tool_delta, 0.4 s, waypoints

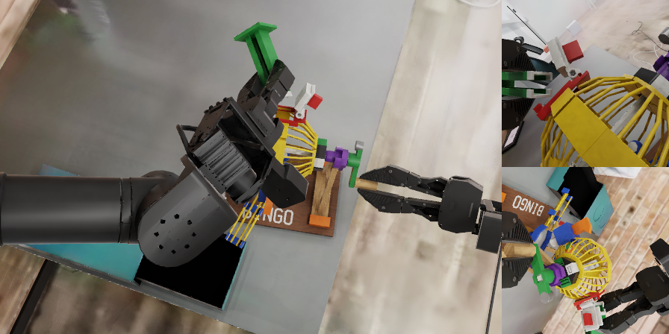R 194 835 265, -90 29 32, 14 -50 86, 17. L 32 721 406, 25 48 84, -77 63 -13, 28. Camera 1013, 0 94 33, 100 0 0

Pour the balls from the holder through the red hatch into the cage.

R500500500500500500494 L502500497503493505472
